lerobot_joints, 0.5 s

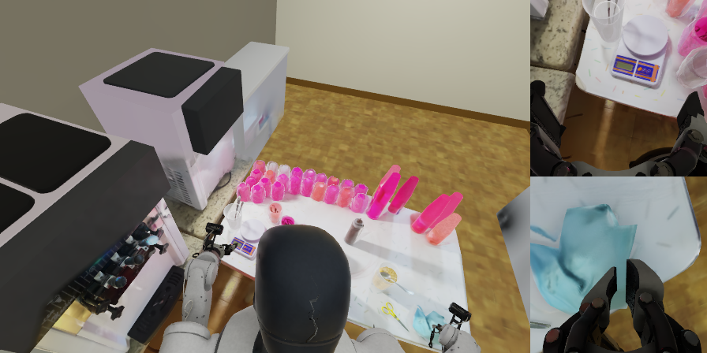R joints -123 -47 128 -78 -36 8 38, 170 -735 58, 32 -43 -84, -68 -72 11, 9. L joints 89 -84 -94 -127 77 -7 -65, 455 247 271, 80 -12 -59, -16 -99 -1, 121. Camera -77 49 1285, 68 1 -73, 3 -100 1
{"right_j1.pos": -122.8, "right_j2.pos": -47.4, "right_j3.pos": 128.2, "right_j4.pos": -78.2, "right_j5.pos": -35.7, "right_j6.pos": 7.8, "right_j7.pos": 38.4, "right_grip.pos": 7, "left_j1.pos": 88.9, "left_j2.pos": -83.7, "left_j3.pos": -93.7, "left_j4.pos": -126.9, "left_j5.pos": 77.2, "left_j6.pos": -7.3, "left_j7.pos": -64.8, "left_grip.pos": 100}

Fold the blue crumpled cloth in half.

{"right_j1.pos": -123.9, "right_j2.pos": -47.3, "right_j3.pos": 128.9, "right_j4.pos": -80.8, "right_j5.pos": -36.0, "right_j6.pos": 9.6, "right_j7.pos": 40.2, "right_grip.pos": 0, "left_j1.pos": 88.9, "left_j2.pos": -83.7, "left_j3.pos": -93.7, "left_j4.pos": -126.9, "left_j5.pos": 77.2, "left_j6.pos": -7.3, "left_j7.pos": -64.8, "left_grip.pos": 100}
